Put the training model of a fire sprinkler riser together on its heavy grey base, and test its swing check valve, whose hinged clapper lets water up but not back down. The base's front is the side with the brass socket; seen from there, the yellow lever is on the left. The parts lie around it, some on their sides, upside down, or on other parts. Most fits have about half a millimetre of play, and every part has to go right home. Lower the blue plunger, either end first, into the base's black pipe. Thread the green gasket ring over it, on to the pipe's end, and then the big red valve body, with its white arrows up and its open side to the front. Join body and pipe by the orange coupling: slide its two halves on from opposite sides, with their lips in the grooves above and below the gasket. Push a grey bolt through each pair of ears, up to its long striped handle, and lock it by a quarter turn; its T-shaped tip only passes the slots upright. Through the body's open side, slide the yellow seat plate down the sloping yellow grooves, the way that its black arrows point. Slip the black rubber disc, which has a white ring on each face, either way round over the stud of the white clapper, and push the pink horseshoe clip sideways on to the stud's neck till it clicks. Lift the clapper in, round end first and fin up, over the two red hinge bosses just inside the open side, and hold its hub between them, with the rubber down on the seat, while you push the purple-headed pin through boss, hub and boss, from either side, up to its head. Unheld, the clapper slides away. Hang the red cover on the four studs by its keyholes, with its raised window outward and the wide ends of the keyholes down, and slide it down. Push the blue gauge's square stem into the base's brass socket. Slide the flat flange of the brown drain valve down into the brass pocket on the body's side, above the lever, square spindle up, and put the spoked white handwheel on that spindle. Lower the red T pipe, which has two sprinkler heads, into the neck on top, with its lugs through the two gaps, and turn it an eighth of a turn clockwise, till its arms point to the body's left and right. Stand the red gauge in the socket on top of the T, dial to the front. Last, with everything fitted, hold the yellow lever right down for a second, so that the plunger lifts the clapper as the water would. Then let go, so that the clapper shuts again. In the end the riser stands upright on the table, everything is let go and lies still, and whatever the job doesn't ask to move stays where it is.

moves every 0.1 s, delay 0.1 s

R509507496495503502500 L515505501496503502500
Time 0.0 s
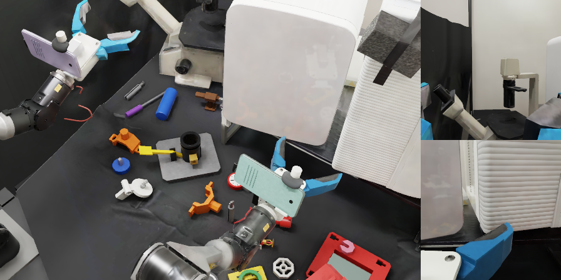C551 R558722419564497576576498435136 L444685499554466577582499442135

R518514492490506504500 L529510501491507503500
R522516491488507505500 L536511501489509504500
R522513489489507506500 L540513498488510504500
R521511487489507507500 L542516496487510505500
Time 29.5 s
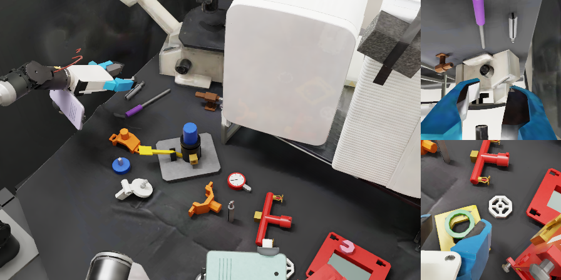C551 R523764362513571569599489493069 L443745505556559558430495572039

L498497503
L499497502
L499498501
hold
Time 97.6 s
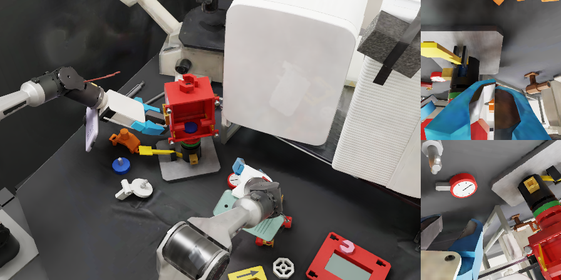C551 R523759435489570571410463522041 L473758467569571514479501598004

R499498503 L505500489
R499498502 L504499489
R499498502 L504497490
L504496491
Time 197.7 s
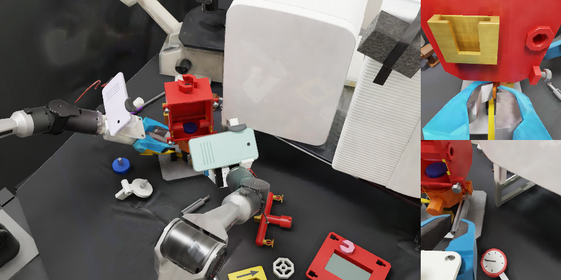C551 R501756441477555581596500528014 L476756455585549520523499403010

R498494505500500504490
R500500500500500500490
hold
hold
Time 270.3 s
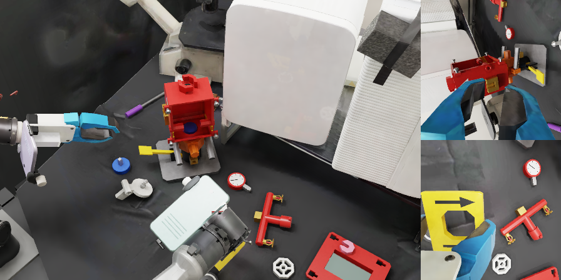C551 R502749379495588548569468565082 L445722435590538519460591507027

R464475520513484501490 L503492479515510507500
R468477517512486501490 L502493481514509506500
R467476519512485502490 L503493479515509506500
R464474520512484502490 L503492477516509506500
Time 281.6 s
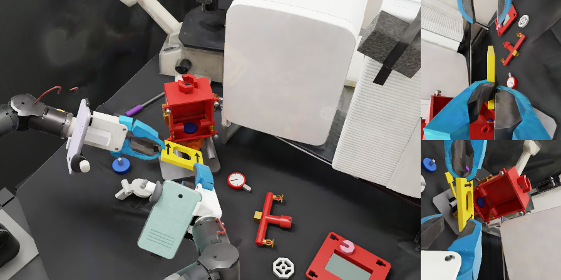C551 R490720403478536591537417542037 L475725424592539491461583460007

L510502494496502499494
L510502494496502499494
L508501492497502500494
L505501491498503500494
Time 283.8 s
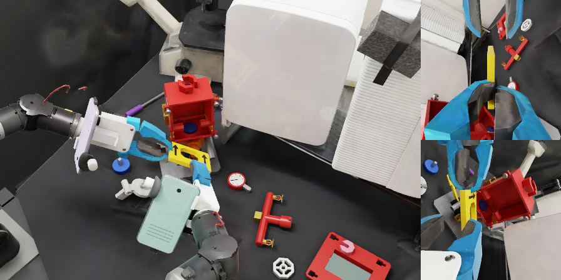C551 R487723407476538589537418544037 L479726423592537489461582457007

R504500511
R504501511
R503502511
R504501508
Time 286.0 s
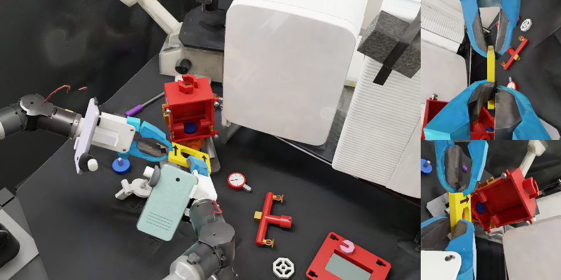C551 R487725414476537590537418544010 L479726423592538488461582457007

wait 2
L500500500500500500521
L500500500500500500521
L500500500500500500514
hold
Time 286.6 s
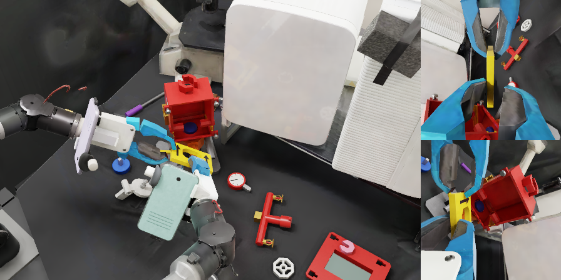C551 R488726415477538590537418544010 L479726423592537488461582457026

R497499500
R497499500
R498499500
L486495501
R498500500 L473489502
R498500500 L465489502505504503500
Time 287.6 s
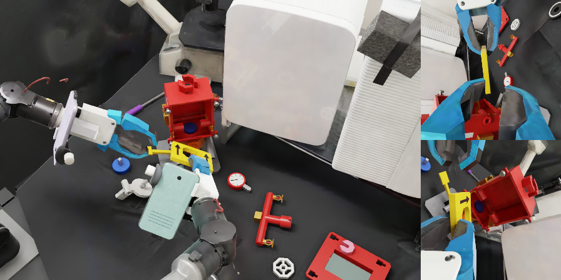C551 R488725416476538589535417544010 L467723424589543485454583469027

R508498511504486483491 L482512503524508510505
R506499509504485483491 L484513504524508510506
R505499508504485483491 L485513504523508510500
R504501510504485483491 L487514502523510510505
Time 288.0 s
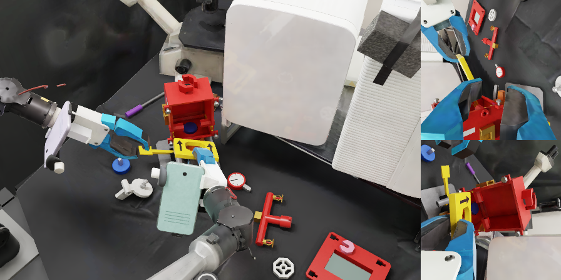C551 R490725420468540586513412545010 L462727424583555488444583494034

R503503513503485483491 L488514501523511510500
R500506517502489488491 L489515501523512510505
R496509519501494493491 L489515502522512510500
R495507513501497497491 L489515503522512510505
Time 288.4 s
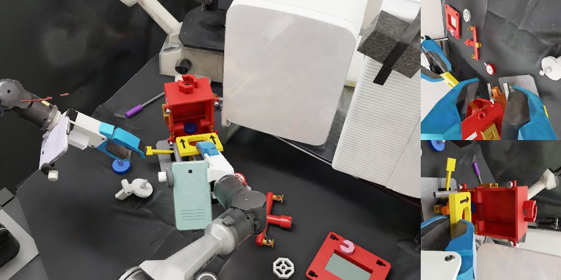C551 R492726425462543582493410544010 L459732423575566492437575521040

R500503508 L489515504521513511500
R503499505 L489515504521513511505
R504497504 L490516504521513511500
R505497503 L490518504520514512505
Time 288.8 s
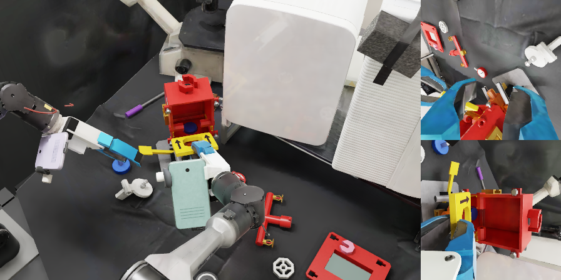C551 R490728426460544580490411544010 L455738423565576497435558549047

R505497503 L490518506519514512500
R503497503 L490518507519514512505
R502498502 L490521507518514513500
L489523507517514514500
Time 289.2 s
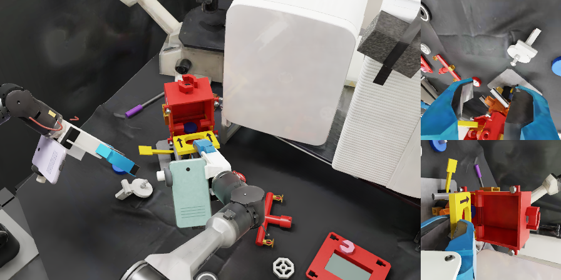C551 R491728427462544581490410543010 L452743422557582501439541568053

L489523507517514514500
L488524507516514514500
L489523507514513513500
L491519507511510510500
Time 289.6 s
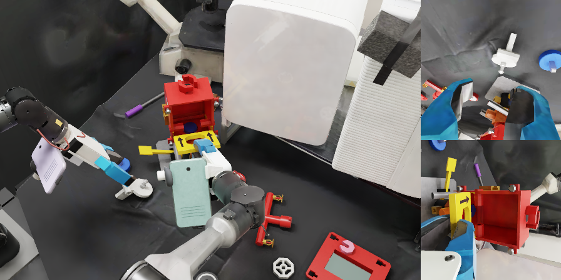C551 R491728427462543582490410543010 L449751423545589508450517585054

L491518507508507509500
L491516506506505508500
L492515506505504507500
L492514505504503506500
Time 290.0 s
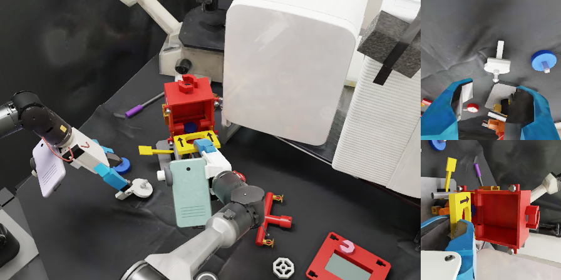C551 R491728427462543582490410543010 L447754423539591511456508589054

L492514505504503506500
L493513505504503506500
L493513505504503506500
L494511505503502505500
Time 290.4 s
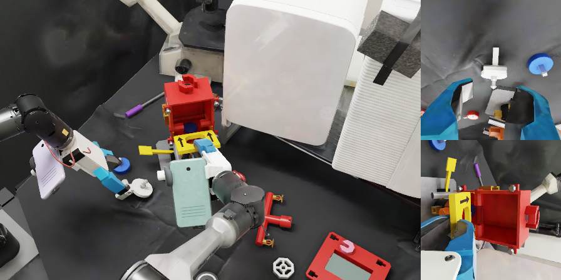C551 R491728427462543582490410543010 L445757423535593513459503591054

L495508505502501503500
L496506505
L497506505
L497505505
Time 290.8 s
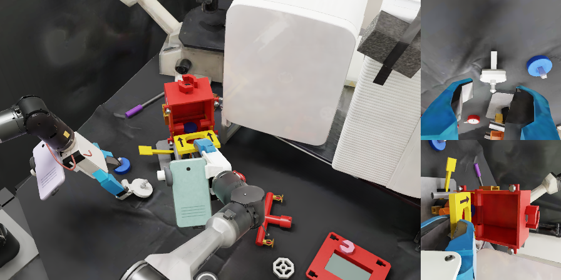C551 R491727427462543582490410543010 L444758423533593513460501592054

L498504506
L499503506
L500501505
L500500503
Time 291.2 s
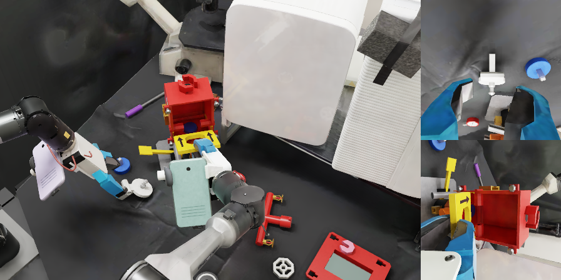C551 R491727427462543582490410543010 L443759424532594513460500592054

L501500502
hold
hold
hold
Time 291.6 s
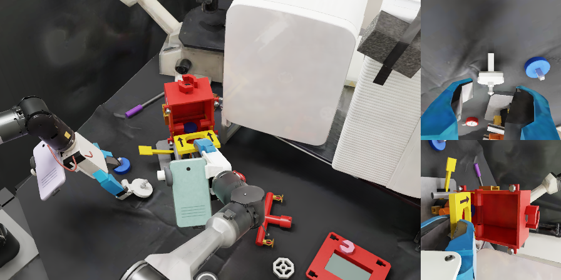C551 R491727427462543582490410543010 L444759424533594514460500592054

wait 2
R500501501
R500501502502501499491
R500502504
R499504506
R498505505
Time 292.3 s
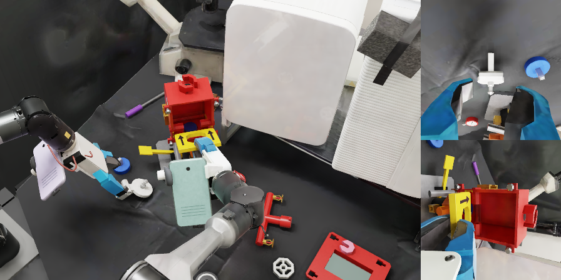C551 R492727428463542583489410541010 L444759424533594514460500592054

R498507505
R498507504
R499506503
R499504502
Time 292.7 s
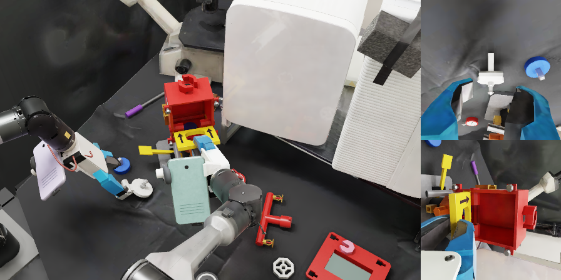C551 R491727430463542583489409541010 L444759424533594514460500592054

R500503502
R500502502
R500502502
R500502503
R500503503
R500503504
R500504505
R499506507
R500500500500500500491
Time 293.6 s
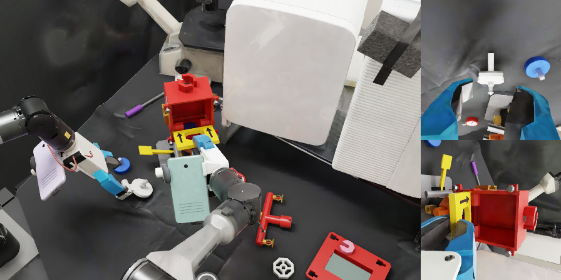C551 R491728431463542583488409541010 L444759424533594514460500592054

R500500500
R500501500
hold
R500501498499501500491
R500501496498501500491
R501502496
R501503496
R501502497
R500502498
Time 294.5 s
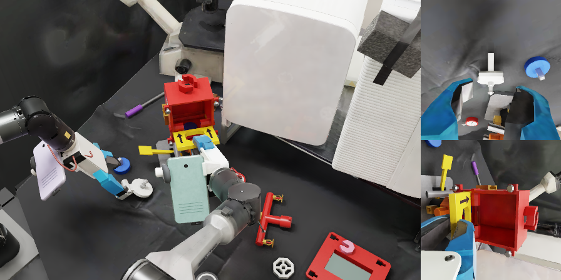C551 R491728430463543583489410542010 L444759424533594514460500592054

R500502498
R500502497
R501502497
R501502498
R500503498
R500502498
R499502499
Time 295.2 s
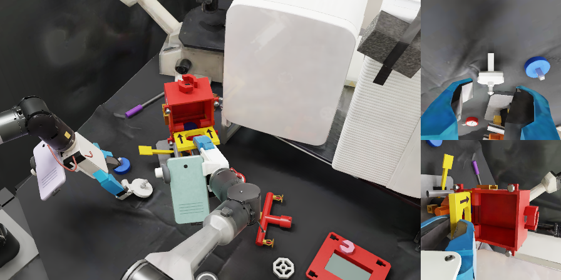C551 R491728430464543583488410542010 L444759424533594514460500592054

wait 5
R499500501
R499500502
R499501502
R499501503
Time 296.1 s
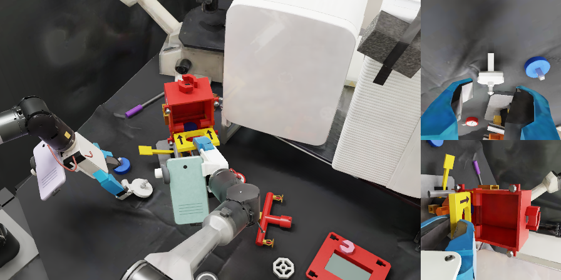C551 R491728430464543583488410542010 L444759424533594514460500592054

R499501503
R499501503
R500500504
R500501504
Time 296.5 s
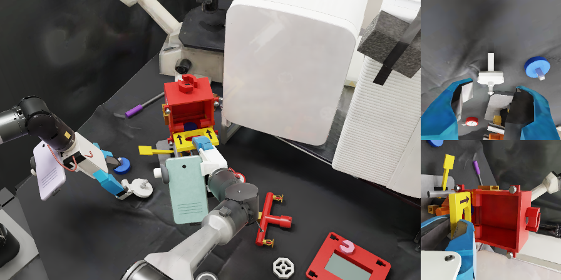C551 R490729430464544582488410542010 L444759424533594514460500592054

R500501505
R500501506
R500502506
R500502507
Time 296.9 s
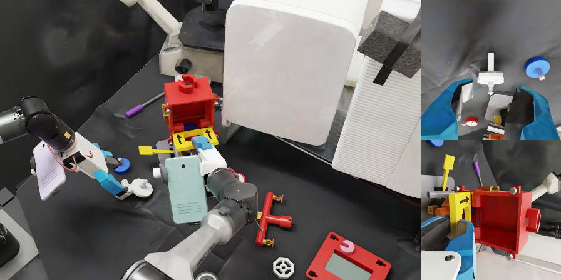C551 R490729431464544582488410542010 L444759424533594514460500592054

R500502508
R500502510
R500503512
R501503512
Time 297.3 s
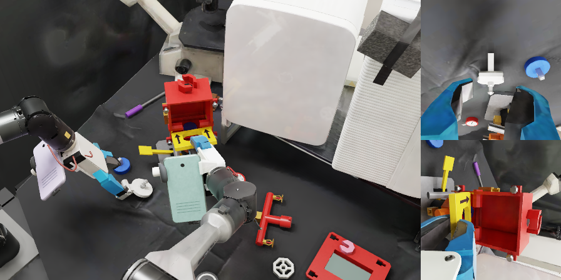C551 R489729432463544582488410543010 L444759424533594514460500592054

R501504512
R500500500
R500500500
hold
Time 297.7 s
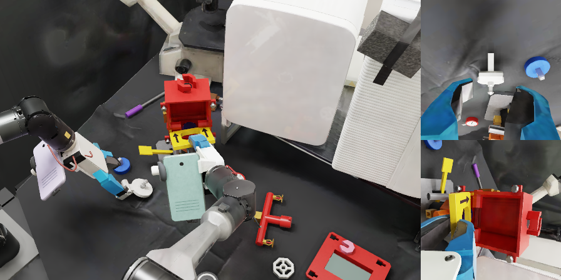C551 R488730432463544582488410543010 L444759424533594514460500592054

R501500502
R501500502
R501500502
R500499500500502501491
R500499498500503501491
R500498496500505501491
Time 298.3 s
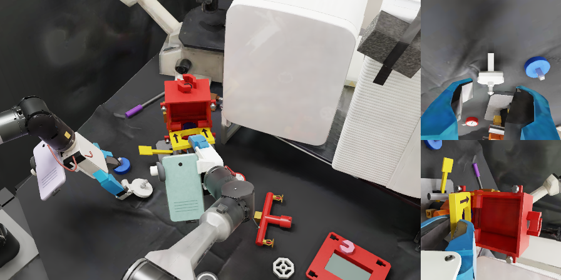C551 R488730432464544582489410543010 L444759424533594514460500592054

R500497495501506501491
R500495495501508501491
R498495495501510502491
R499496497501508502491
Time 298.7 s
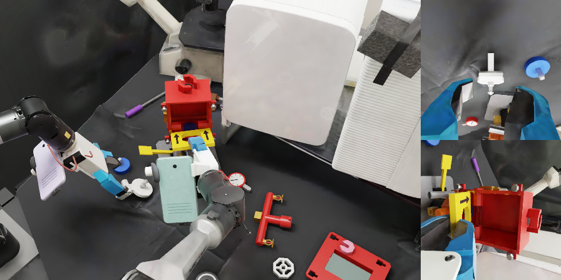C551 R488729431470543585491410543010 L444759424533594514460500592054

R500497500500504501491
R500498501
R500497502
R501497501
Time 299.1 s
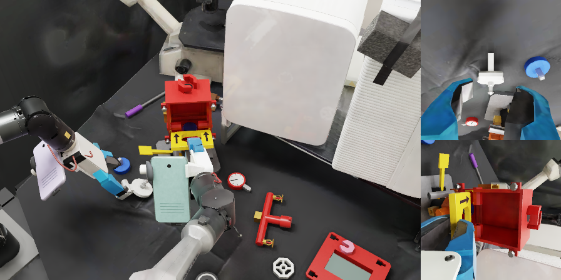C551 R487729430474543587495410543010 L444759424532594514460500592054

R501497501
R501497501
R501497501
R500497501
R500498501
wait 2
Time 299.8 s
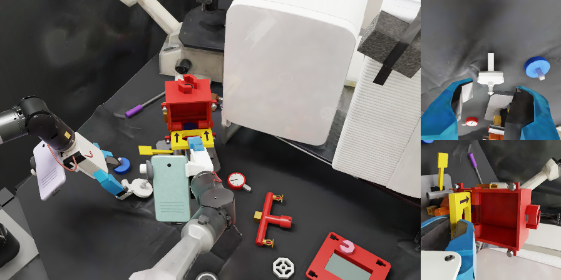C551 R488728430474543587495410543010 L444759424532594514460500592054

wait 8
R498500500
R498500501
R499501501
R499501502
R499501502
R499501503
R501501503
R501501504
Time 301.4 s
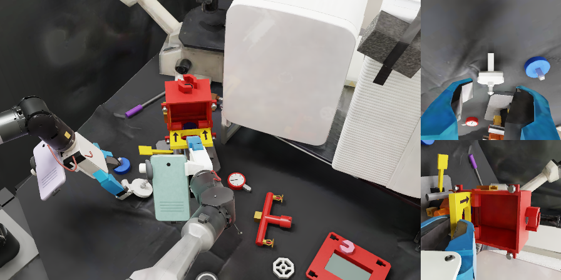C551 R487729431473543586494410543010 L444759424532594514460500592054

R501501504
R501502504
R501502505
R501502506
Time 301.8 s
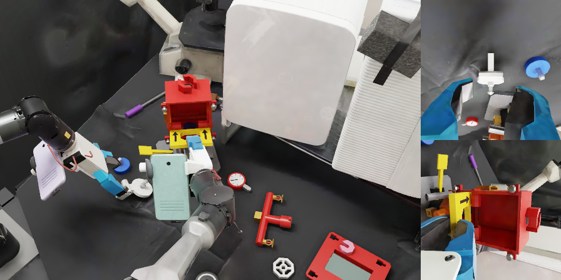C551 R487729432473543586494410543010 L444759424532594514460500592054

R501503507
R501503508
R501503509501501501491
R501504509
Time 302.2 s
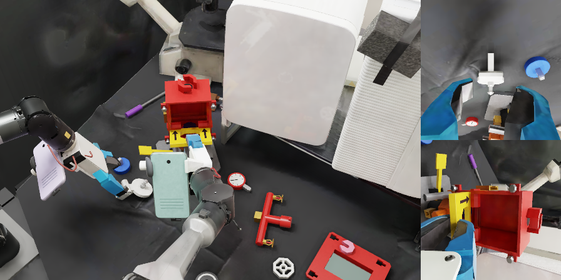C551 R487730433473543586494410543010 L444759424532594514460500592054

R501504509
R501503509
R501504509501500500491
R502504509501499500491
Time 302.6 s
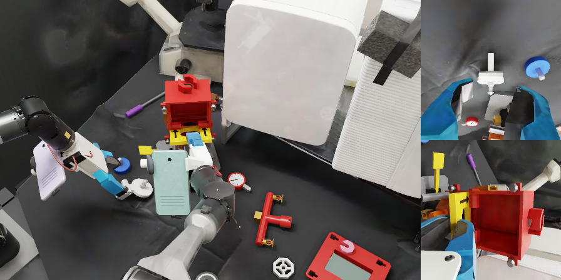C551 R486731436473543586495410543010 L444759424532594514460500592054

R502503507
R501502507500498500491
R500503507
R499502506500498500491
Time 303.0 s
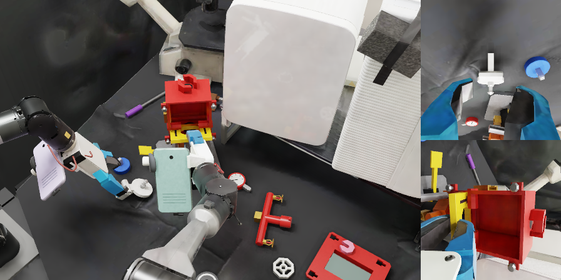C551 R486733439471542586495410543010 L444759424532594514460500592054

R499502506501497499491
R499503507501497500491
R499502506
R499502506500497500491
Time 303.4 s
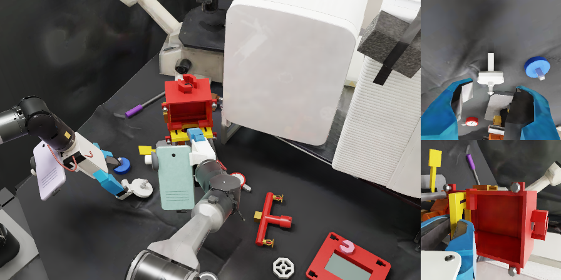C551 R487734441469542585493410542010 L444759424532594514460500592054

R499503507500497500491
R498502506
R498502505500497500491
R498503506500497500491
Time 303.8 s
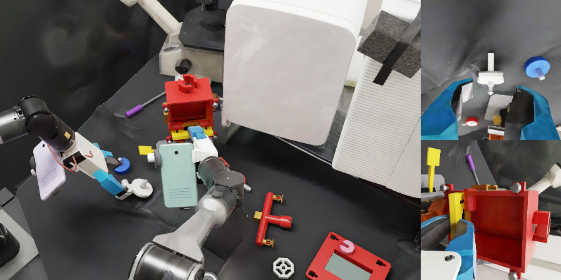C551 R487734443468543584492410542010 L444759424532594514460500592054

R498502505501497500491
R498503506501497500491
R498503506500497500491
R498502506
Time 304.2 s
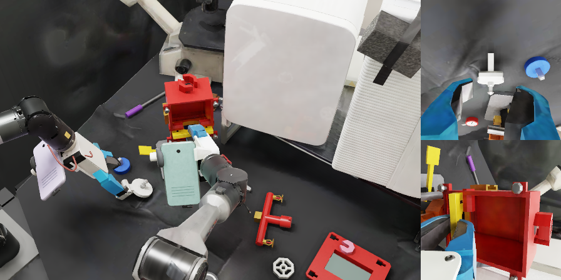C551 R487736446465543583491410542010 L444759424532594514460500592054

R498502505
R497502505
R498503506
R499503507
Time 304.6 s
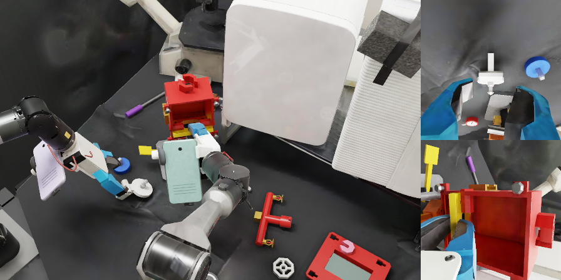C551 R487736447464543583490410542010 L444759424532594514460500592054

R498503507
R498504507
R499503507
R499503505
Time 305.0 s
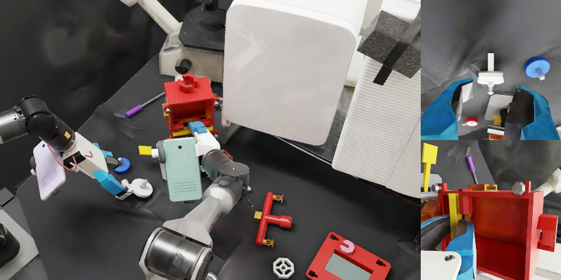C551 R487737449464543583490410542010 L444759424532594514460500592054

R499502503
R500501502
R500501502
hold
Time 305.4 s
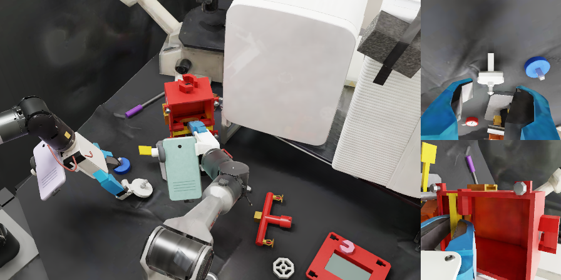C551 R486738450464543583490410542010 L444759424532594514460500592054

hold
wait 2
R500501501
R500502502
R500502503
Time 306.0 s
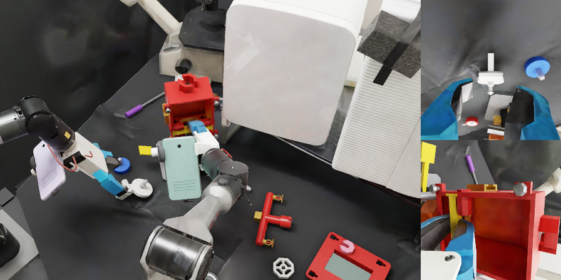C551 R486738450464543583490410542010 L444759424532594514460500592054

R499502504
R500500500
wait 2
R500500499
R501499498
R501499497
R501499496
R501499495
R501499495
R501499496500500500514
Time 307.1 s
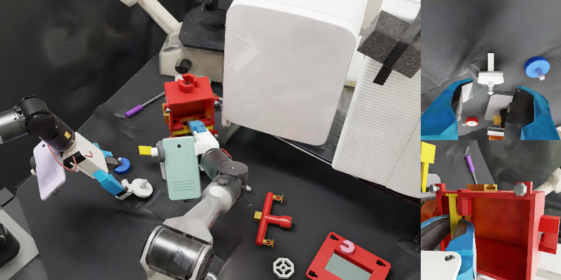C551 R486738450464543583490410542010 L444759424532594514460500592054

R501499496500500500513
R501499496500500500509
R501499496
R500500497
